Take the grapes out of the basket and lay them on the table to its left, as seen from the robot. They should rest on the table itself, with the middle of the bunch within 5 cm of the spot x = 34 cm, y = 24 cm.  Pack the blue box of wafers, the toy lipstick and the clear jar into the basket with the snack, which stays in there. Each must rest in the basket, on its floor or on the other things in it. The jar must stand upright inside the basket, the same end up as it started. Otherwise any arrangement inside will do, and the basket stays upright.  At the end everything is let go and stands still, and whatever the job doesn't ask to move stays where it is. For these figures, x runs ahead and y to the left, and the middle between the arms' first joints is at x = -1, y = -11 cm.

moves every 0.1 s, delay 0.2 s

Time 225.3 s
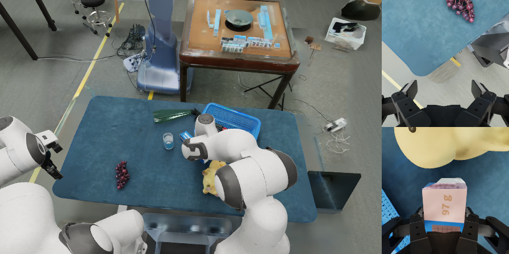C557 R519781392500600500425500434049e545643307 L362726343502600496573496431085e435638254

hold
R501502502
R500502502
R500502502
R499502502
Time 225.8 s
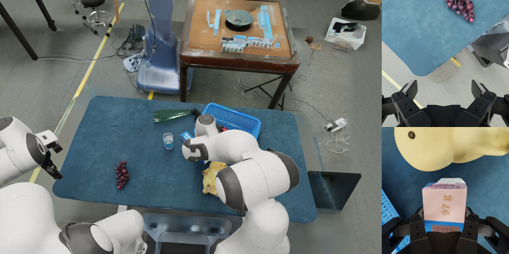C557 R520780391500600500425500434049e545642306 L362726343502600496573496431085e435638254

R499502501
R499502501
R499502502
R499502502
R500502502
R501490498498499500490
R502478494497499499490
R503453495496499499490
R504430496497499499490
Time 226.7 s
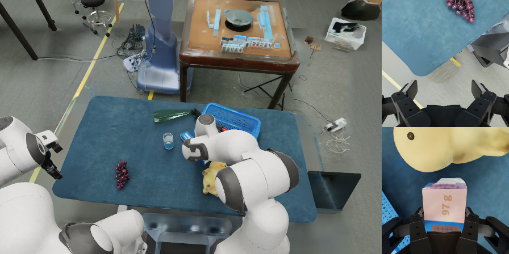C557 R520780390501600498424499435049e546641304 L362726343502600497573496431085e435638254

R522424511500499500490
R539428525
R559449539503499501490
R571469549502499501490
R576487554502498501490
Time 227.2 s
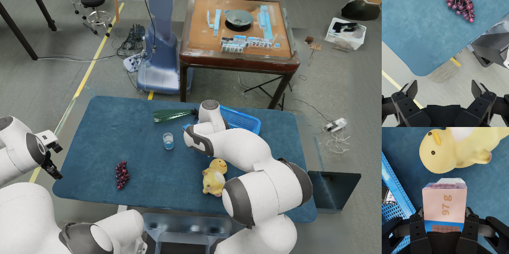C557 R528757395501600497425499434049e550638297 L362726343502600497573496431085e435638254

R575499558502498501490
R572512561
R570521563502498500490
R558542557
R547559550503499499490
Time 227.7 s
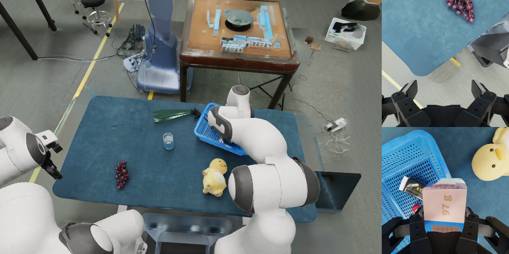C557 R558754413500600501425501434049e554641304 L362726343502600497573496431085e435638254

R528570537
R513574525
R504561515501498500490
R500546511
R500524509501499501490
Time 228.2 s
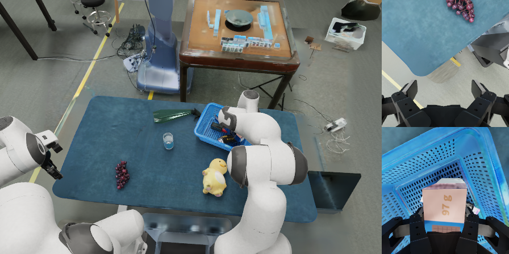C557 R571778421501600501425501434049e556651321 L362726343502600497573496431085e435638254

R499508508501499501490
R500499508
R500498506
R500499505
R500500504
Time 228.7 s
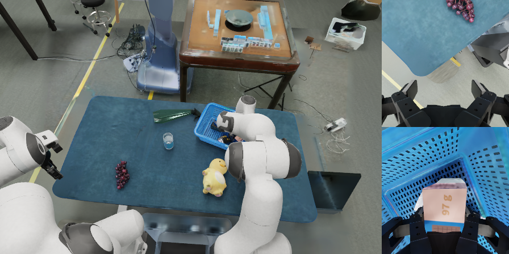C557 R570784422501600500425501434049e556655326 L362726343502600497573496431085e435638254

R500500504
R500499504500499501490
R500500503500499501521
R500500503500499501521
R500500502500499501521
R501500502500499501513
hold
